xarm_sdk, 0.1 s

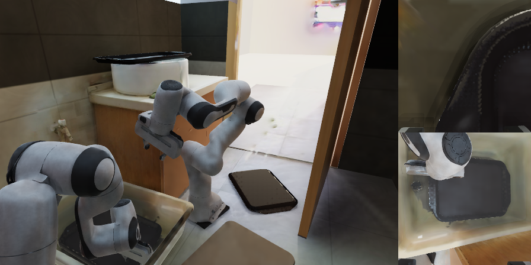R 84 -169 459, 34 -3 -94, 94 -8 34, 66. L 107 -12 29, -10 1 -99, 99 -3 -11, 57. Camera -418 477 864, 40 -83 -38, -90 -44 0
right.set_servo_cartesian([84.2, -168.7, 458.7, 160.0, 0.0, 85.2])
right.set_gripper_position(724)
left.set_servo_cartesian([106.8, -12.3, 29.2, -174.0, -0.5, 87.9])
left.set_gripper_position(626)

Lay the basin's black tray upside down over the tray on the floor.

right.set_servo_cartesian([84.5, -168.8, 458.8, 160.0, 0.0, 85.2])
right.set_gripper_position(720)
left.set_servo_cartesian([106.8, -10.8, 32.8, -174.0, -0.2, 88.0])
left.set_gripper_position(552)
